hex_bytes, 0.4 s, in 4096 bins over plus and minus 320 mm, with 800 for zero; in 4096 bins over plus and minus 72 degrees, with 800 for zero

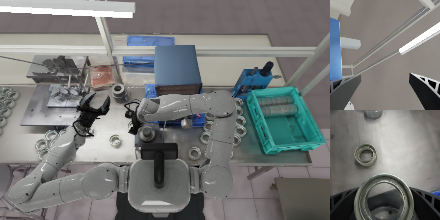R -164 994 486, -44 89 12, 23 -1 97, 67. L -286 751 520, 58 -65 50, -64 -74 -21, 80. Camera 1159, 1 86 51, 100 -1 0

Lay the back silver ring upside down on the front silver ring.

92671EABA8538087644BF800800800800800800000
